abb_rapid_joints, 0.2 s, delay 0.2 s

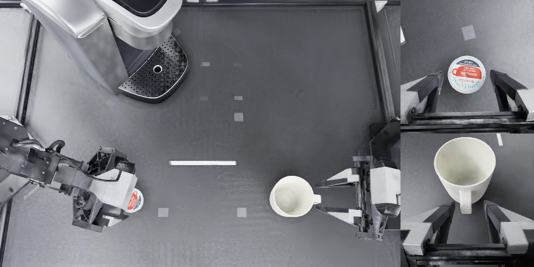R joints 60 -12 80 81 -49 -28, -79 -238 70, 6 81 -58, 100 -7 0, 37. L joints -15 -7 55 1 13 -2, -84 150 57, -12 -46 -88, -97 25 0, 60. Camera -169 0 794, 29 1 -96, 1 -100 0
T_ROB_R: MoveAbsJ [59.7,-11.7,80.0,81.5,-49.2,-27.5], vmax, fine, tool0;
T_ROB_R: g_MoveTo 37.0;
T_ROB_L: MoveAbsJ [-15.3,-6.6,54.9,1.4,13.2,-1.6], vmax, fine, tool0;
T_ROB_L: g_MoveTo 60.0;

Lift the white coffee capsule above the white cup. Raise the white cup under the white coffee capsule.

T_ROB_R: MoveAbsJ [57.0,-10.0,79.9,76.2,-48.4,-24.5], vmax, fine, tool0;
T_ROB_R: g_MoveTo 36.3;
T_ROB_L: MoveAbsJ [-15.4,-4.4,54.9,2.4,11.4,-2.3], vmax, fine, tool0;
